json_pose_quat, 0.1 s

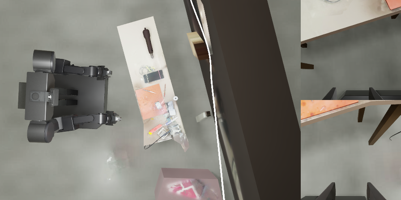R 500 -133 155, 57 0 -82, 0 -100 1, 31. L 428 182 171, 58 0 -81, 0 -100 0, 31. Base. Camera 682 8 2005, 3 0 -100, 100 5 3
{"right": {"position": [0.500, -0.133, 0.155], "rotation": [0.002, 0.954, 0.002, 0.300], "gripper": 0.031}, "left": {"position": [0.428, 0.182, 0.171], "rotation": [0.000, 0.952, 0.000, 0.306], "gripper": 0.031}, "base": [0.000, 0.000, 0.000]}

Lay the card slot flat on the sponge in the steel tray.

{"right": {"position": [0.501, -0.133, 0.155], "gripper": 0.032}, "left": {"gripper": 0.032}, "base": [0.011, 0.000, 0.000]}
